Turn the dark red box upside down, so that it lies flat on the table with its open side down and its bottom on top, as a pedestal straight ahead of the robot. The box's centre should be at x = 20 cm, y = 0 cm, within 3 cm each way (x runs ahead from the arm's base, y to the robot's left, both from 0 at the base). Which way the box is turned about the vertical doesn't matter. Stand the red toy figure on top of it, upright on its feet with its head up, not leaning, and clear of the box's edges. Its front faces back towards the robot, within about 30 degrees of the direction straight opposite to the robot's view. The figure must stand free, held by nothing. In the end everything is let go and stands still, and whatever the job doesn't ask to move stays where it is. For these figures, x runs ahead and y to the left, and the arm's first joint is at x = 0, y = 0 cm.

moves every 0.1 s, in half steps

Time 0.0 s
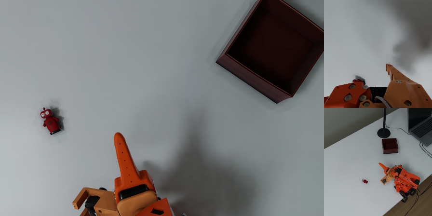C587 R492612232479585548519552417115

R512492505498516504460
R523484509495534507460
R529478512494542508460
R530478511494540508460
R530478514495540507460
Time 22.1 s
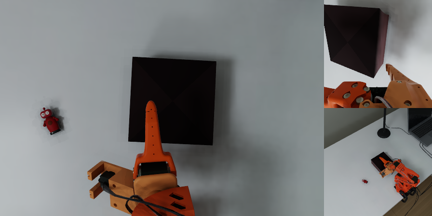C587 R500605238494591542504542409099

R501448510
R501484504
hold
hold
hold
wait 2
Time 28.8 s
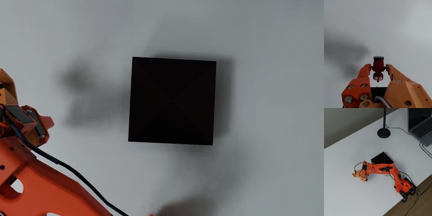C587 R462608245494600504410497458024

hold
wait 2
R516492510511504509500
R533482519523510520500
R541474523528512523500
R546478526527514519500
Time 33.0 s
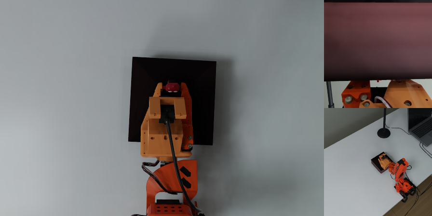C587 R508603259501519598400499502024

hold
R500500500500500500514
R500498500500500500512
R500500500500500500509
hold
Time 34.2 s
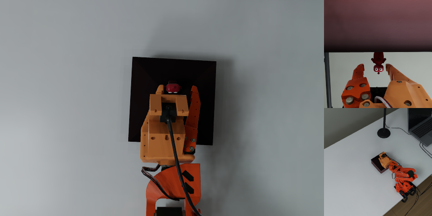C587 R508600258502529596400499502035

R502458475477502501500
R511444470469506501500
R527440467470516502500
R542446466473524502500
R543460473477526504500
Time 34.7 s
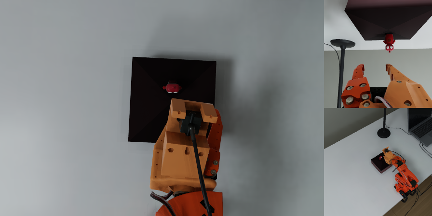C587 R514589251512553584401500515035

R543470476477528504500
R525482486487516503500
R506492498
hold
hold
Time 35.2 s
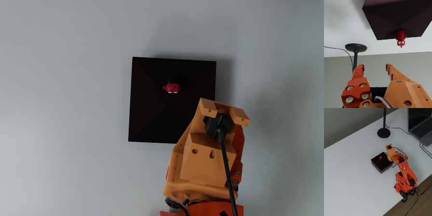C587 R519586248519559578403500524035

hold
hold
hold
hold
hold
hold
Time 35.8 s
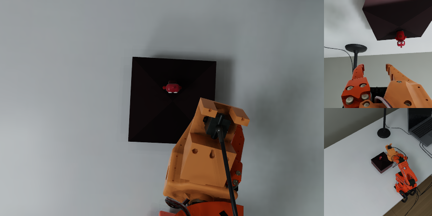C587 R519586248519559578403500524035

hold
hold
hold
hold
hold
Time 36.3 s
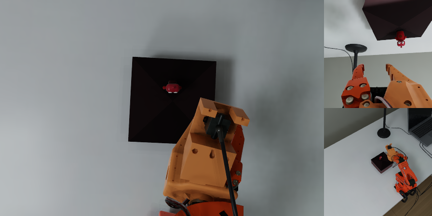C587 R519586248519559578403500524035

done
